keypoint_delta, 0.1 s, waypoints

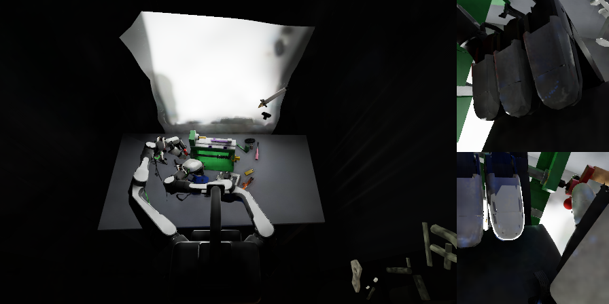R -165 1250 574, -23 94 26, -58 8 -81, 90, tips 34 134 70, 39 16 79, 26 76 4, 40 74 -8, 53 73 -26. L -223 1235 705, 97 17 -17, 7 46 89, 20, tips 37 -96 69, 36 -49 71, 20 -73 12, 33 -72 -2, 47 -71 -16. Camera 1301, 2 86 51, 100 -2 0

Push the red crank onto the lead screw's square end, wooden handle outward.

R501500501502500503497500495t500499500i500502500m500500500 L497499500498492485502510521t500500500i500500500
